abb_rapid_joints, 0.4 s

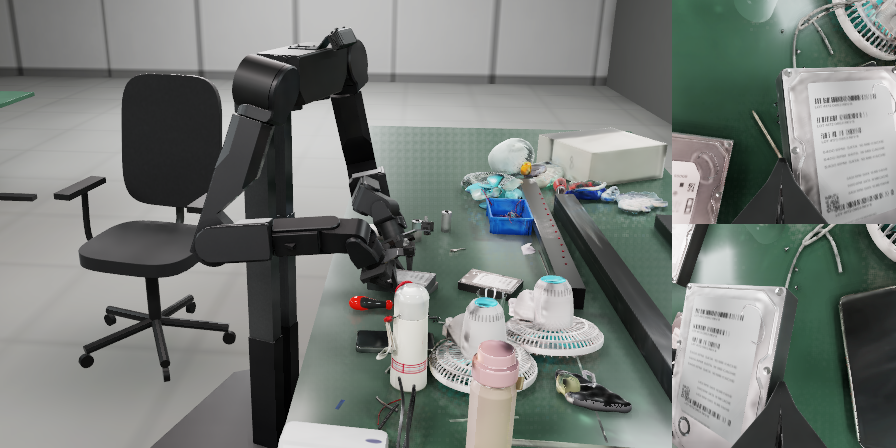R joints 12 18 19 -111 -31 -9 62, 402 -129 99, 40 39 -83, 25 -92 -31, 0. L joints 8 -13 -65 107 35 62 -43, 397 -17 90, 49 -30 -82, -6 -95 31, 0. Torso joints 12. Base. Camera 934 -1606 828, -39 85 -34, 91 42 0
T_ROB_R: MoveAbsJ [11.9,18.1,18.5,-111.5,-30.7,-9.1,62.1], vmax, fine, tool0;
T_ROB_R: g_MoveTo 0.0;
T_ROB_L: MoveAbsJ [7.6,-12.7,-65.1,106.8,35.5,62.3,-42.5], vmax, fine, tool0;
T_ROB_L: g_MoveTo 0.0;
Set_torso [11.6];
Set_base [0.0,0.0,0.0];

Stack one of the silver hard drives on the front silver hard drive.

T_ROB_R: MoveAbsJ [11.9,18.0,18.6,-111.5,-30.7,-9.0,62.1], vmax, fine, tool0;
T_ROB_L: MoveAbsJ [7.5,-12.7,-65.1,106.9,35.5,62.2,-42.5], vmax, fine, tool0;
Set_base [6.0,18.8,-0.8];
